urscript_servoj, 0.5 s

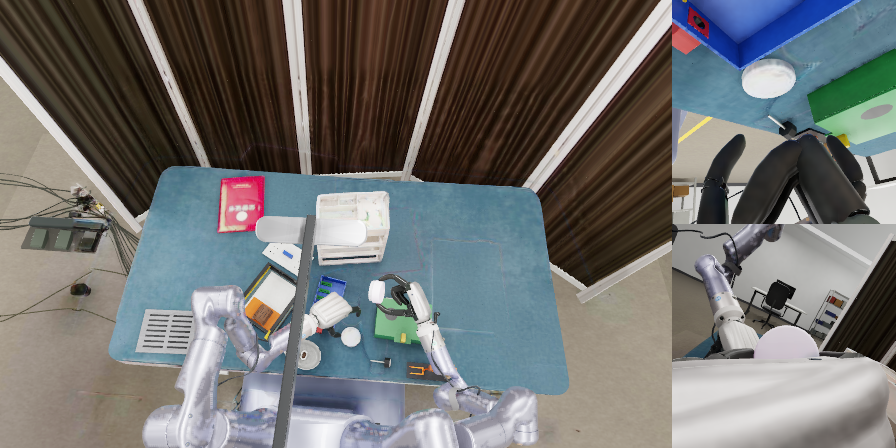R joints 15 -92 19 -80 -108 74 49, 359 -143 238, 1 99 10, 90 -5 44, 58, tips -17 90 124, -32 134 145, -31 74 86, -43 74 67, -58 71 57. L joints -86 -103 14 -99 38 75 16, 304 -62 91, -35 -59 -73, 74 -65 17, 69, tips 25 84 131, 44 139 146, 34 77 77, 47 83 63, 62 81 51. Camera 10 -39 1320, 45 3 -89, 8 -100 1
servoj([0.2581, -1.6120, 0.3242, -1.3899, -1.8866, 1.2954, 0.8571]) # right
rq_move(100) # right
set_thumb([-0.017, 0.090, 0.124]) # right
set_index([-0.032, 0.134, 0.145]) # right
set_middle([-0.031, 0.074, 0.086]) # right
set_ring([-0.043, 0.074, 0.067]) # right
set_little([-0.058, 0.071, 0.057]) # right
servoj([-1.5014, -1.7974, 0.2522, -1.7272, 0.6597, 1.3176, 0.2829]) # left
rq_move(67) # left
set_thumb([0.025, 0.084, 0.131]) # left
set_index([0.044, 0.139, 0.146]) # left
set_middle([0.034, 0.077, 0.077]) # left
set_ring([0.047, 0.083, 0.063]) # left
set_little([0.062, 0.081, 0.051]) # left

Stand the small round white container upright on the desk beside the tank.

servoj([0.2630, -1.6034, 0.3282, -1.4351, -1.8578, 1.2636, 0.8790]) # right
rq_move(218) # right
servoj([-1.2652, -1.6855, 0.3323, -1.5120, 1.0638, 1.3457, -0.2417]) # left
rq_move(52) # left
set_index([0.044, 0.138, 0.146]) # left
